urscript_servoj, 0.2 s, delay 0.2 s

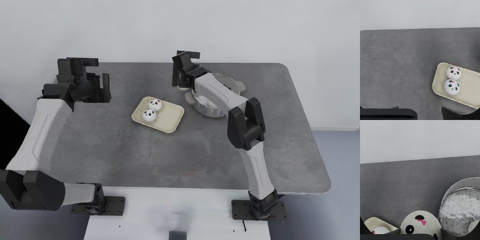R joints 34 127 116 -30 21 26, 511 -11 163, 79 10 -61, 3 -99 -12, 58. L joints 0 73 76 -44 1 1, 339 303 259, 76 -1 -65, -2 -100 -1, 74. Camera -176 -31 866, 57 3 -82, 3 -100 -2
servoj([0.5952, 2.2252, 2.0321, -0.5189, 0.3706, 0.4505]) # right
rq_move(54) # right
servoj([-0.0060, 1.2741, 1.3345, -0.7746, 0.0111, 0.0172]) # left
rq_move(0) # left

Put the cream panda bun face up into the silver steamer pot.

servoj([0.3962, 2.3069, 2.1043, -0.6782, 0.5643, 0.7669]) # right
rq_move(71) # right
